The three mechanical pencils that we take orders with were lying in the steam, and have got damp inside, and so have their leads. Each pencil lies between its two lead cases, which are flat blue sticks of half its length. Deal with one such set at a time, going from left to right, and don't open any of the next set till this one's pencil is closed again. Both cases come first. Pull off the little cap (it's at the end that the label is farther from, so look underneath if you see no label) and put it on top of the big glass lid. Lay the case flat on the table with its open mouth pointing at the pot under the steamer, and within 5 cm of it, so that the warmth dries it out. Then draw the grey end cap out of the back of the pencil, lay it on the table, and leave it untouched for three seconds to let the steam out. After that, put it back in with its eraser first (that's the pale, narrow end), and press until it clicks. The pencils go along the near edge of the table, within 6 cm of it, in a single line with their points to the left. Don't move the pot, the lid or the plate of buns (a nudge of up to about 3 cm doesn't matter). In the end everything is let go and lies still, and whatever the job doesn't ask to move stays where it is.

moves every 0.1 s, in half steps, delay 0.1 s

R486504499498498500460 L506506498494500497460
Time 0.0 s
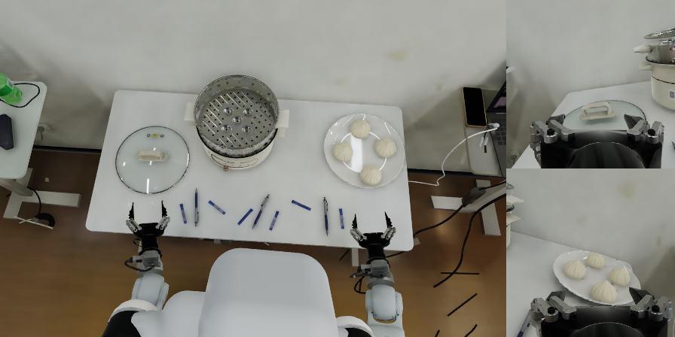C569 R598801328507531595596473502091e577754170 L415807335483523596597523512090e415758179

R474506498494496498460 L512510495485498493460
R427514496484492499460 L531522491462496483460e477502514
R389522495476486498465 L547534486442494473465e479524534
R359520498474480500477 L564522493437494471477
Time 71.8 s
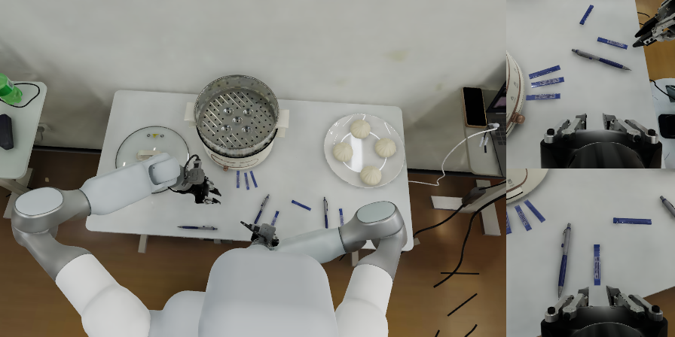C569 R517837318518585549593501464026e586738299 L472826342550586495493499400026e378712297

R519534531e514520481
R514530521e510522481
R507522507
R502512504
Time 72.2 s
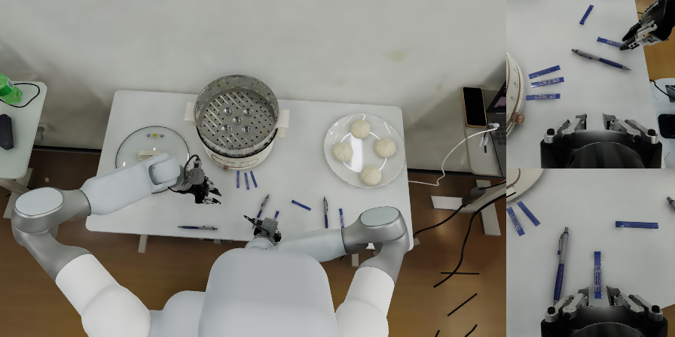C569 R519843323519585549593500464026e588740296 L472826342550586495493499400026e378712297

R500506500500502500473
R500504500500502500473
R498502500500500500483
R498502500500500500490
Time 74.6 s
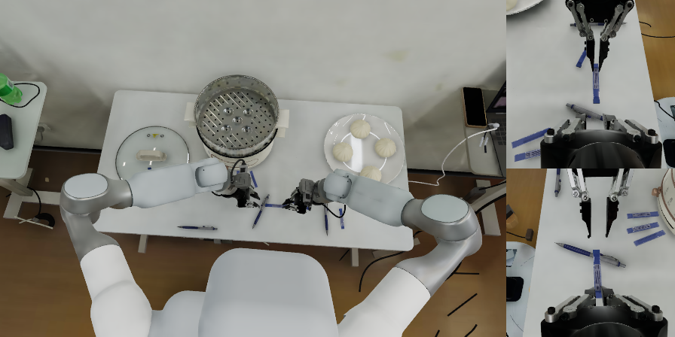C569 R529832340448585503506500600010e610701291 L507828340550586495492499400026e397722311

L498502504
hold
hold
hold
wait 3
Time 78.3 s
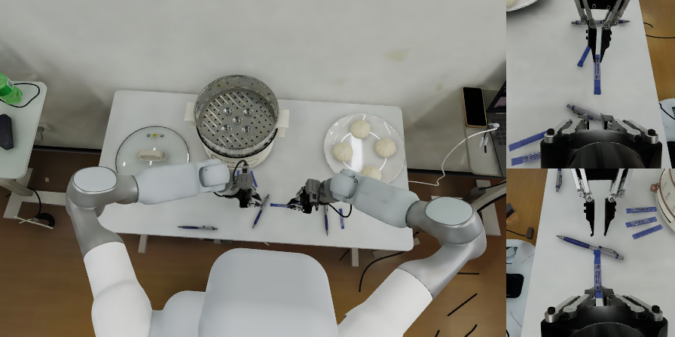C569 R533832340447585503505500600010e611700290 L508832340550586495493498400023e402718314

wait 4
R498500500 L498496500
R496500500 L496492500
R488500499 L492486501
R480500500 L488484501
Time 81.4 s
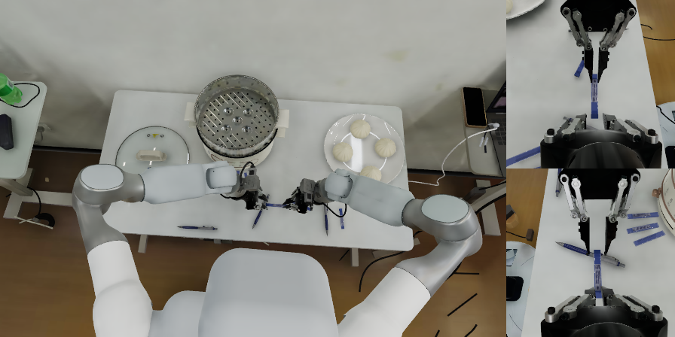C569 R529832340447585503505500600010e610701291 L514831338551586495493498400022e406718316

L496502502500500502483
L496502500500500502491
R508500501 L494502500500500500491
R512500501 L488502501500500500491
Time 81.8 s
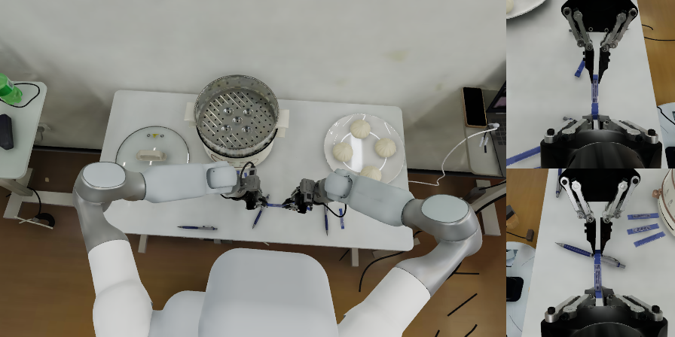C569 R529832340447585503505500600010e610701291 L514831339551586495493499400010e406716317

R518500501 L482502501
R526502500 L476504502
R528504502 L474506504
R530506502 L472508504
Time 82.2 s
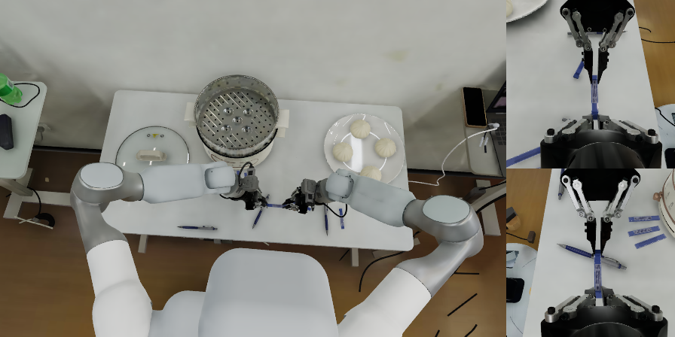C569 R529831339446584502504500600010e610701291 L514830338553585495492499400010e405715316

R530508504 L472510506e496486500
R530508504500502494490 L472512506500498506491e498488502
R530510504500502494490 L472514506500498506491
R532512503500502494490 L474514506500496506491
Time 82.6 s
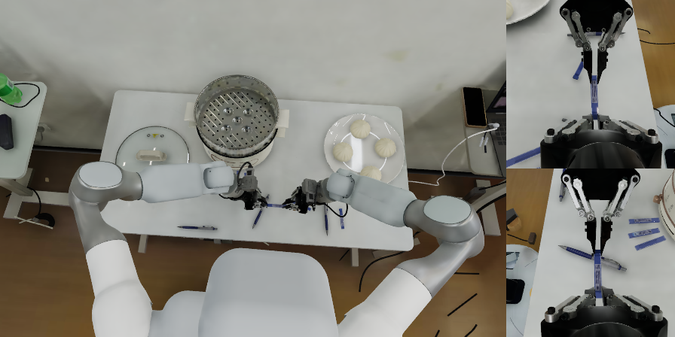C569 R528830339445584502503500600010e611701291 L513829338553585495492499400010e405714317

R530512504500504494490 L474516506500496506491
R530512504500504494490 L472516506498498506491
R530512504500504494490 L472516506498498506491
R530512504500504494490 L473516508498496506491
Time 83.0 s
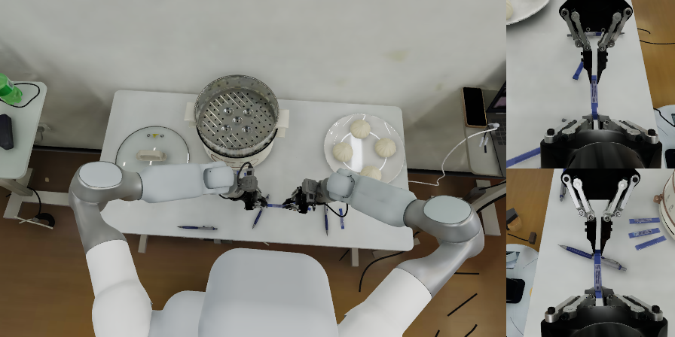C569 R531831339447585502504500600010e611701290 L511831338551586495492498400009e405714316

R514502503 L488506505
L502498500
hold
hold
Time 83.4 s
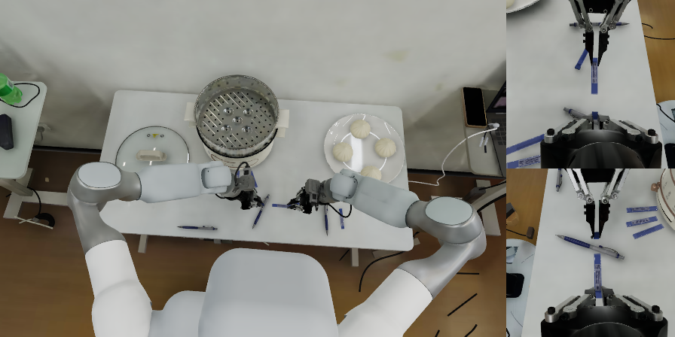C569 R533832340448585502505500600010e611701290 L510832339551586495494498400009e404714316

hold
R494500504498506498490 L490500503
R489502511498512496490 L478500506500498500491
R469506533498536494490 L435500517500490502491
R452512548497556492490 L402498524500484502491
R438516549498566496490 L376500534500480502491
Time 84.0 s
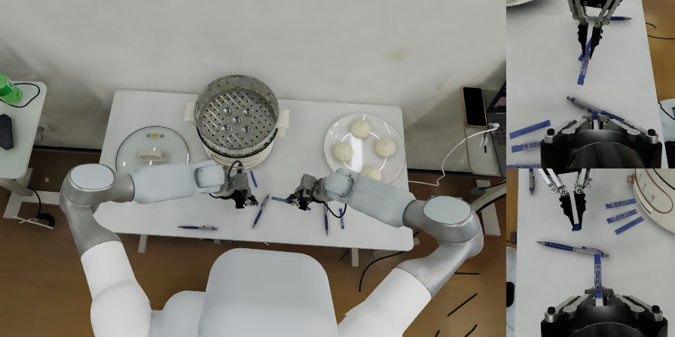C569 R532833346453588512526500596010e610702291 L501832341550586497498498400009e399713313

R432518550498570498490 L372500533500480502491
R430520548500572502490 L368500533500480502491e419496436
R426520550505572508490e459592515 L368500533500480502491e424500432
R435526537505558510490 L370500531500478500491
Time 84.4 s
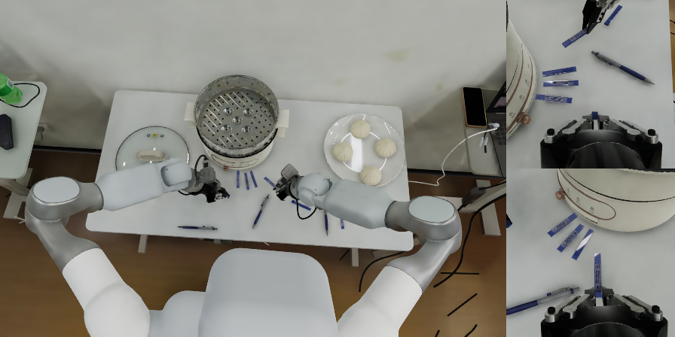C569 R522835360468588536572498569010e605713294 L475831348549587505512498401009e383710303

R440530531503544510490 L368502533500478500491
R462532523500524506490 L366502533500480500491
R471532514500508504490 L365502537500480500491
R487528509 L363502539500478500491e461506443
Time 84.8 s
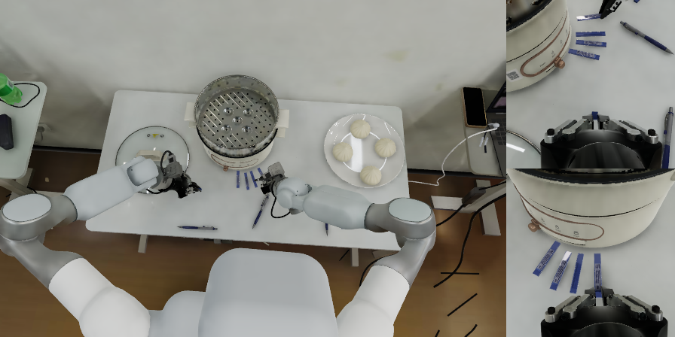C569 R513840366475585546588500547010e598725297 L450832354548587511526498404009e372709291

R489520507 L363502537500478500491e465510445
R490510503500498500514 L362502535502476500491
R494506500500498500513 L362502535502478500491
R496504498498500500511 L368504533500480498491
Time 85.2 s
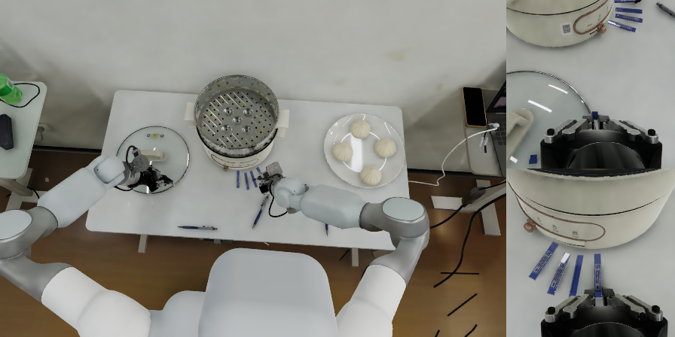C569 R512843368475585546588500547015e596727298 L424831361546587519541499409009e366709282

R498504498 L370506533500480498491
R496502498 L406516524500484500491e497518488
L437524513500490502491e500522494
L478528502
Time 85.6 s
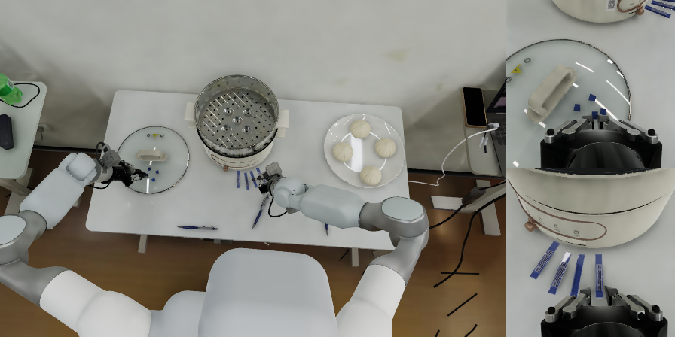C569 R512843368475585546588500547021e595728298 L402833366544586525551498414009e365711279

L494528498
L502520500
L500512500
L500506500500500500514
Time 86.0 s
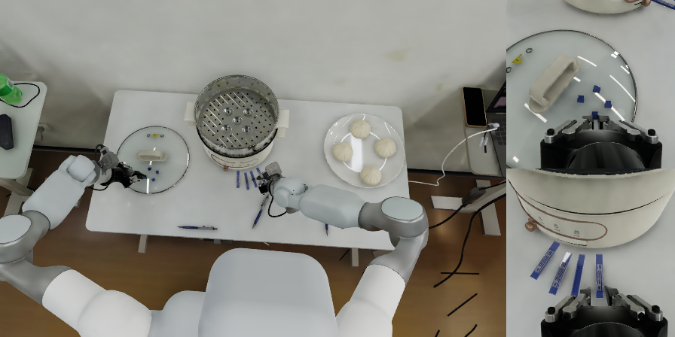C569 R512843368475585546588500547021e595727298 L401837367544586525552498414009e366713280

Re497490506 L502506498500500500514
Re497490506 L502504498500500500512
L502502498
hold
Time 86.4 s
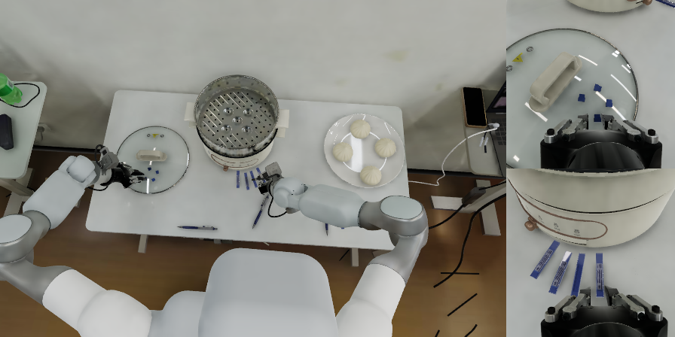C569 R512843367476586546588500547021e595727299 L400837367544586525552499415022e366714280

hold
hold
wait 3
R500492500 L502492500
R500482500 L502482500
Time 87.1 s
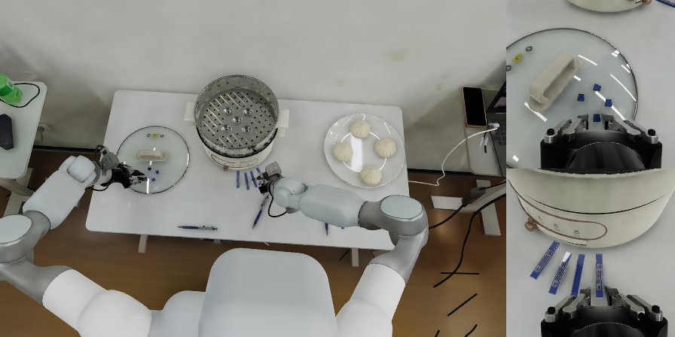C569 R512843368475585546588500547021e595726299 L401838366544586525552498414022e366713280

R505468492500496500500 L506466500
R515458485500492500500 L514458499500496500500
R542464454498474500500 L557468485500490500505
R568474426496458500500 L594482472498486502505
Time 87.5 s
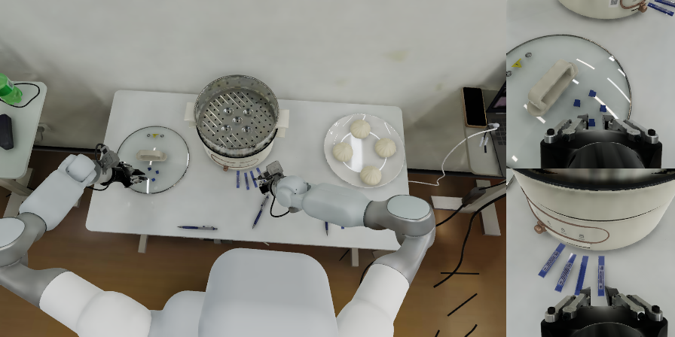C569 R512836363469585542583502556021e601720295 L404832365542587527556499417023e364711277

R601486407496452500500 L629494453496486500500
R608488401498450502500 L637494455498484500500
R612492396500450504500 L638502446496484500500e502526498
R608492397503450508500 L638504444494486500500e511536509
